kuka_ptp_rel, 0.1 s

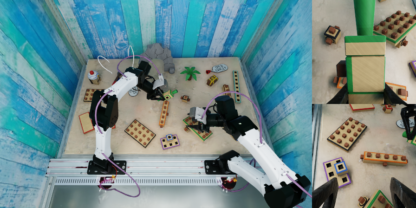R joints 23 48 43 -39 -39 -45, 178 -113 204, 25 80 -55, 97 -18 18, 55. L joints -24 119 99 -56 49 55, 351 6 135, -17 -75 -64, -97 3 23, 31. Camera -152 25 943, 49 2 -87, 0 -100 -2

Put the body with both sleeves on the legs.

R: PTP_REL {A1 1.03, A2 0.21, A3 -0.05, A4 0.56, A5 1.78, A6 -3.06}
R: GRIP(55.7)
L: PTP_REL {A1 -0.06, A2 -0.23, A3 -0.38, A4 0.44, A5 -0.08, A6 -0.22}
L: GRIP(0.0)
